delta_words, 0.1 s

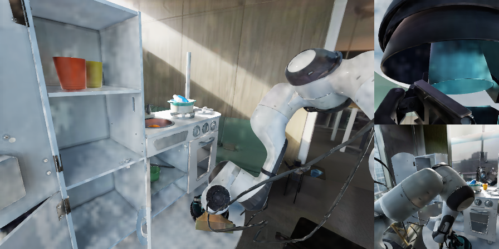R 125 557 641, 6 70 72, -100 0 9, 74. Camera 643, 1 27 96, 100 -4 0

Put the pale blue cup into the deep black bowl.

R right 0 tipaway 0 close 34
